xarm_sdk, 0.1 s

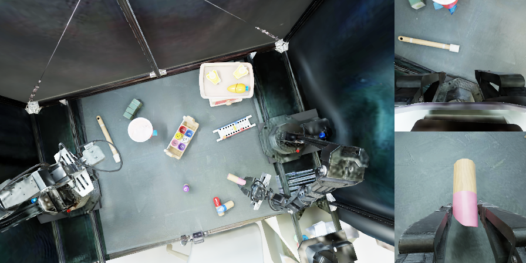R -132 -235 48, 50 63 -59, 80 -60 4, 25. L 74 279 252, 4 -9 -100, -92 -39 0, 45. Camera 41 -83 1002, 9 -3 -100, -25 -97 0
right.set_servo_cartesian([-131.6, -235.4, 47.6, 176.2, -53.8, 56.5])
right.set_gripper_position(354)
left.set_servo_cartesian([73.9, 279.1, 252.4, -179.9, -5.6, -67.1])
left.set_gripper_position(639)

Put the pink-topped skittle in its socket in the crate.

right.set_servo_cartesian([-124.7, -227.2, 88.3, 161.8, -48.5, 72.4])
right.set_gripper_position(0)
left.set_servo_cartesian([73.8, 279.2, 252.4, -180.0, -5.7, -67.2])
left.set_gripper_position(646)
